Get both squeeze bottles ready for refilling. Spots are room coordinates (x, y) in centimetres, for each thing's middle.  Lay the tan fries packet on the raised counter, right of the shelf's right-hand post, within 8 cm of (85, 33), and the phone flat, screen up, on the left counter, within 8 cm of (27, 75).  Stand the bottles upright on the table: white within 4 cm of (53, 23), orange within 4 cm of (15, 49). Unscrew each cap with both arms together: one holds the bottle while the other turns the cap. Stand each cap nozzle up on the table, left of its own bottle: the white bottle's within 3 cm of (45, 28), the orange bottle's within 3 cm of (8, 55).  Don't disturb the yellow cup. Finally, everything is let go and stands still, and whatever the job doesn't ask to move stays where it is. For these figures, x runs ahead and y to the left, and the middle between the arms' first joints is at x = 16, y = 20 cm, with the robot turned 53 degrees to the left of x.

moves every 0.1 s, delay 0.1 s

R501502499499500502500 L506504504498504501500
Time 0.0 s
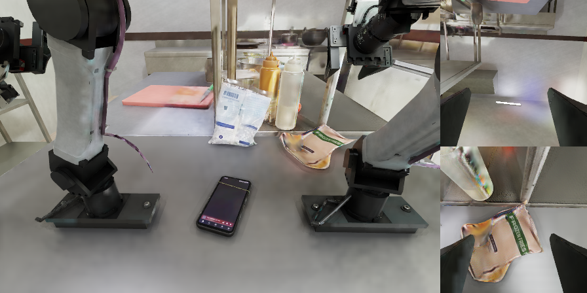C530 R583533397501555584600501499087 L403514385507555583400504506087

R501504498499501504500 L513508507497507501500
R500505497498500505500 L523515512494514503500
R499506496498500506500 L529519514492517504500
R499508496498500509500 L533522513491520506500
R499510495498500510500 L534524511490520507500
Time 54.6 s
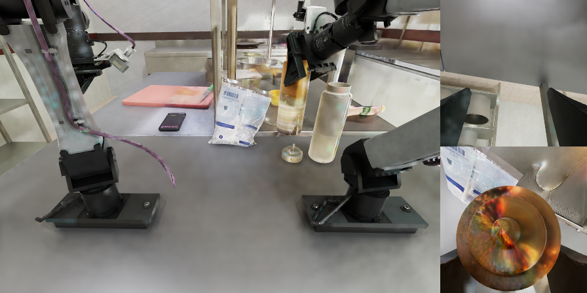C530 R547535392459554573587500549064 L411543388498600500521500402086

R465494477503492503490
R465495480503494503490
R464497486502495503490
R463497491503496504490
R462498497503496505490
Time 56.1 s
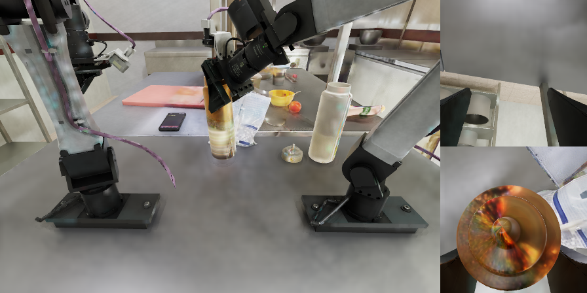C530 R496547382436559550561499579064 L411543388498600500521500402086

R452475509504496509490
R451476509504496509490
R451476509504496510490
R450475509504496510490
R450474509504496510490
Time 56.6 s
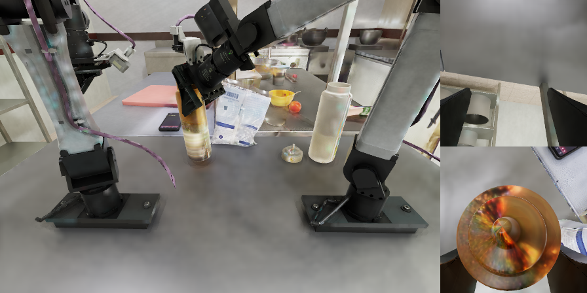C530 R479551385433559545554499584064 L411543388498600500521500402086

R463471506504497510490
R467473505504497510490
R469474505504497510490
R466476506504497510490
R474476503503498509490
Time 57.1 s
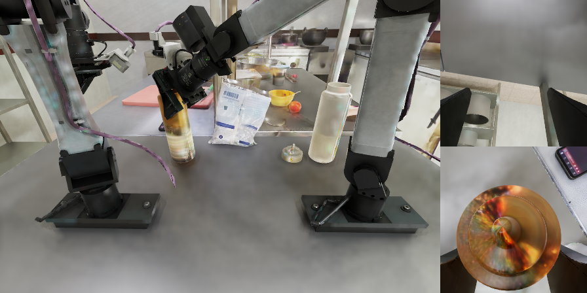C530 R467553387430557543551499586064 L411543388498600500521500402086

R482481501503498508490
R487486500502499508490
R489489500502499507490
R492492498501499506490
R494495497501499505490
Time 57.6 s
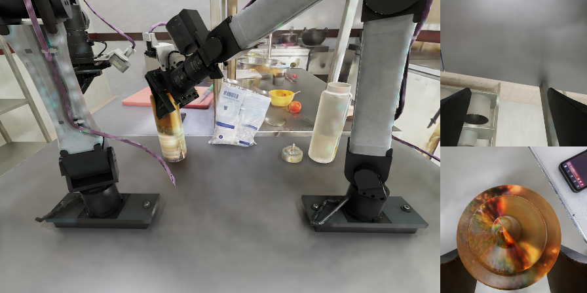C530 R464553388428555543551499586064 L411543388498600500521500402086

R495498496501499505490
R497501495500499504490
R499503495500499503490
R499503495
R500503495
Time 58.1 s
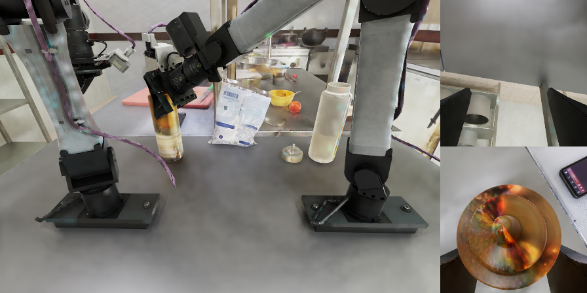C530 R462553388426552544550499586064 L411543388498600500521500402086

R501503495
R501503494
R501503494
R501503494
R501503494
R502503495
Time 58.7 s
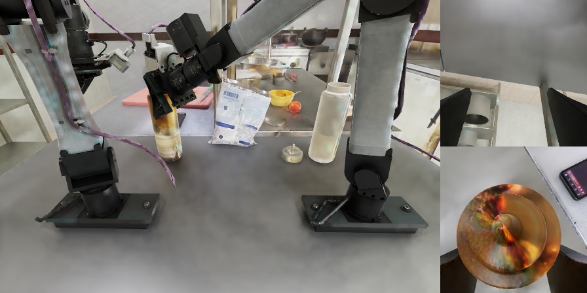C530 R462553389426550544550499586064 L411543388498600500521500402086

R502503495
R502503495
R502503495
R501503495
R501502496
